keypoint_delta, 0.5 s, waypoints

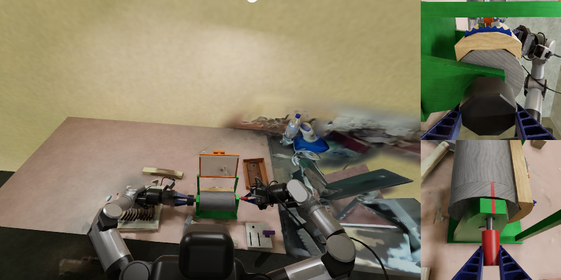R 212 937 491, -73 65 19, 3 -25 97, 18. L -86 972 497, 100 0 -3, 0 -100 0, 54. Camera 1077, 2 71 70, 100 -3 0

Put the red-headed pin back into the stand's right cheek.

R488500501501496515500504485 L500500500500525500500475500
